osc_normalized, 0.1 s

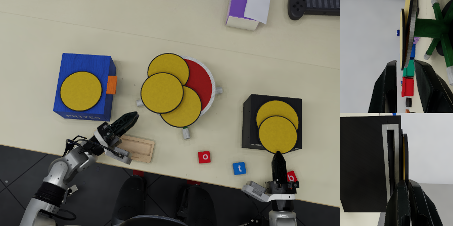R 248 -254 95, 99 16 -1, 1 0 100, 3. L 291 116 102, 73 -68 6, 0 -9 -100, 20. Camera 134 -1 846, 24 4 -97, 16 -99 0

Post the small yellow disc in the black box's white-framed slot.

[-0.081, 0.000, 0.036, -0.002, -0.005, -0.003, 1.00, 0.000, 0.000, 0.000, 0.000, 0.000, 0.000, 0.53]
